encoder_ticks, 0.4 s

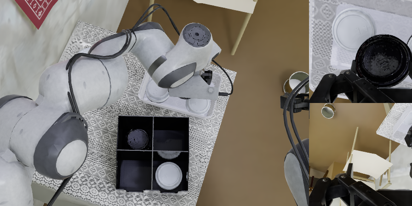R joints -4 -63 -6 -161 -3 128 -9, 351 -356 392, 48 0 -88, -3 100 -2, 88. L joints -10 44 -34 -98 32 133 -51, 518 -122 58, 1 0 -100, 15 99 0, 80. Camera 76 5 1221, 31 -2 -95, -5 -100 0
2008,1336,1981,212,2009,3501,1942,88,1933,2547,1660,937,2410,3560,1464,80

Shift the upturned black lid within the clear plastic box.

2008,1336,1981,212,2009,3501,1942,88,1952,2574,1640,985,2415,3516,1617,61
